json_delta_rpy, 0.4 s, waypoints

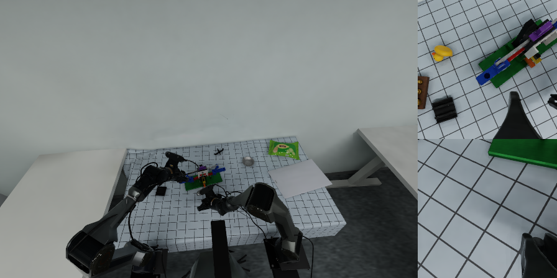R 248 42 54, 44 43 -79, 51 -84 -17, 12. L 303 148 271, 48 -25 -84, -45 -89 1, 39. Camera -113 7 984, 66 -1 -75, -5 -100 -3

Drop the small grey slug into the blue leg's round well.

{"right": {"position": {"x": 78.7, "y": 88.5, "z": 32.7}, "rotation": {"roll": 10.5, "pitch": -28.9, "yaw": -4.6}, "grip": 0.00}, "left": {"position": {"x": 0.2, "y": -0.3, "z": 0.0}, "rotation": {"roll": 0.0, "pitch": -0.1, "yaw": 0.0}}}
